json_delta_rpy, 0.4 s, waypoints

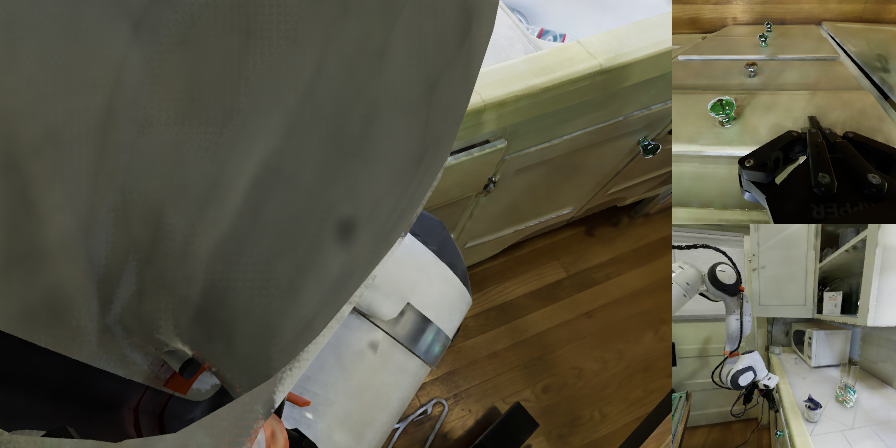R 479 30 -114, 35 -10 -93, 28 96 0, 0. Camera 259 98 369, 36 -27 -89, -61 -79 0

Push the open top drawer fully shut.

{"arm": {"position": {"x": 13.8, "y": -2.9, "z": -7.2}, "rotation": {"roll": -0.1, "pitch": 0.1, "yaw": 0.3}}}
